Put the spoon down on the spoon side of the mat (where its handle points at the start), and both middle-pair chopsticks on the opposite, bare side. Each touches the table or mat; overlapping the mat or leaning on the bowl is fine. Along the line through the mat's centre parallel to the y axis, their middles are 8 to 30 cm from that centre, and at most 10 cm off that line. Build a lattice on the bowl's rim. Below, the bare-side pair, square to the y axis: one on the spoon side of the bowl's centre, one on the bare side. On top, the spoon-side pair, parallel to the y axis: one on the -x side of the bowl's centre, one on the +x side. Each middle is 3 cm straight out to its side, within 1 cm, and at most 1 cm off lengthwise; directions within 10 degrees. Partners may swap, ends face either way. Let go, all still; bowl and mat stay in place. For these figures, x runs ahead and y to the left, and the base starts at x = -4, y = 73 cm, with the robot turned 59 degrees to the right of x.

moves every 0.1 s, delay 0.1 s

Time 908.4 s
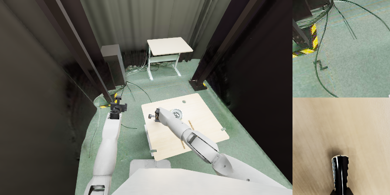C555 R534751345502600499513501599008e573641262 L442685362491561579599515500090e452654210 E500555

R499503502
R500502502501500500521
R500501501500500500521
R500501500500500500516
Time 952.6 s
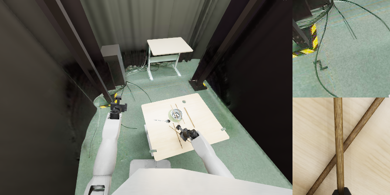C555 R587744310482595525566493574005e603648197 L442685362491561579599515500090e452654210 E500555

R504466542504481498496
R504467543504481498496
R504473543504482498496
R504480542503483498496
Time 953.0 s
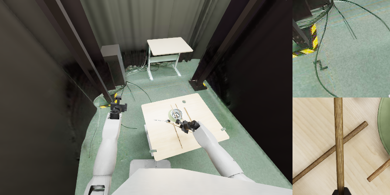C555 R586732324476594524544489589005e612645210 L442685362491561579599515500090e452654210 E500555

R504488529502489498496
R503492530502490499496
R500497533502486499496
R502500527501488499496
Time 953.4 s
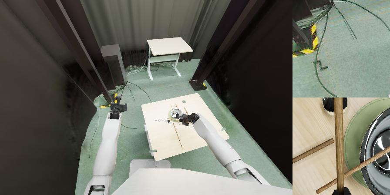C555 R586729336473594521525486596005e615643223 L442685362491561579599515500090e452654210 E500555

R502493536503489500496
R500494539503487500496
R502496534502489499496
R498494534502489500496
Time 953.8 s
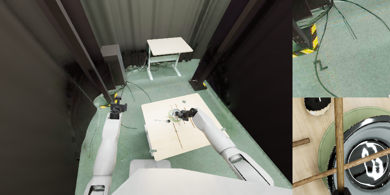C555 R588729348470594518507483598005e614640237 L442685362491561579599515500090e452654210 E500555

R496496533502488500496
R498499529502489500496
R499497519501494500496
R499497517501495500496
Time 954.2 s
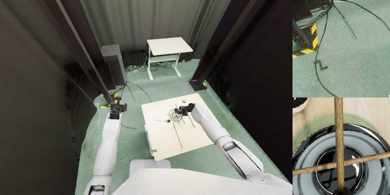C555 R586729359467593515492481598005e611638249 L442685362491561579599515500090e452654210 E500555

R499500516501494500496
R500503514501495500496
R497501513501496500496
R497500510501497500496
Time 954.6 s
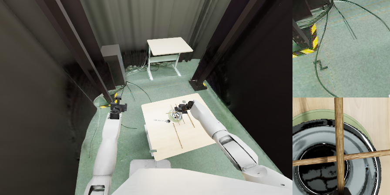C555 R587730364466593514485480597005e608636256 L442685362491561579599515500090e452654210 E500555

R498499511501497500496
R499501509
R499503507500498500496
R498504506500497501496
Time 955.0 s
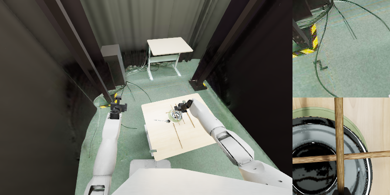C555 R587731367466593513481479596005e605634261 L442685362491561579599515500090e452654210 E500555

R499502504
R499499503
R499498502
hold
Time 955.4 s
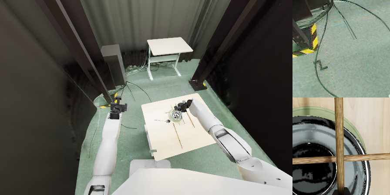C555 R586732368465593512479480596005e604634264 L442685362491561579599515500090e452654210 E500555

hold
R500502502501501500496
R501505502
R500508501500502499496
R500511501
R498509501
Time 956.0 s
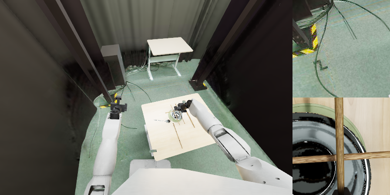C555 R587734369466593514481479596005e603634264 L442685362491561579599515500090e452654210 E500555

R498506501500501500496
R499502501500501501519
R500501500500500500519
R500501500500500500514
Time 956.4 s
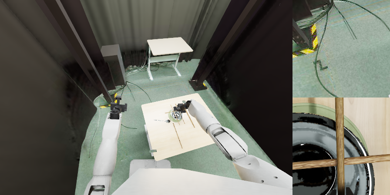C555 R586736369466593514482479596015e601633266 L442685362491561579599515500090e452654210 E500555

hold
hold
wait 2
R500494500
R501489500
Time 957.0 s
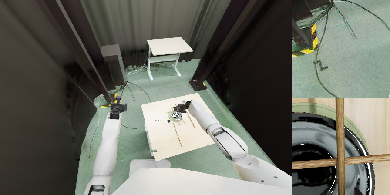C555 R586736369466593514482479596022e601633265 L442685362491561579599515500090e452654210 E500555

R500484500499505500500
R504483500499510501500
R505492497498514501500
R503500494497517501500
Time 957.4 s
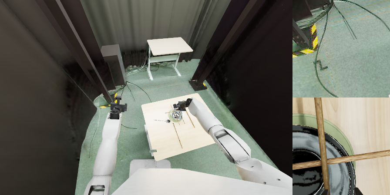C555 R585728371466592517491479597022e603635262 L442685362491561579599515500090e452654210 E500555

R500503490496518502512
R496503486497518503512
R494503479497518504506
R493504472497518504500
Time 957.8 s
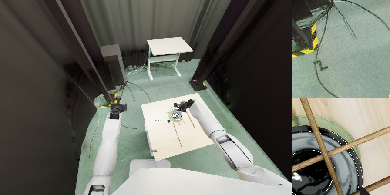C555 R587728369469592522518483597033e604638255 L442685362491561579599515500090e452654210 E500555

R494506468497518503500
R494506466498519503500
R493505467498519504500
R491505466498518504500
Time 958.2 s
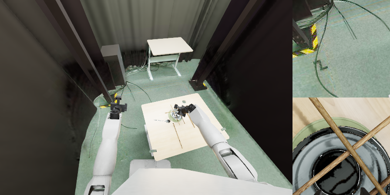C555 R586728359472591529545486588033e604644240 L442685362491561579599515500090e452654210 E500555

R490504467498518504500
R490503467499518505500
R490504468499518505500
R491506467499519504500
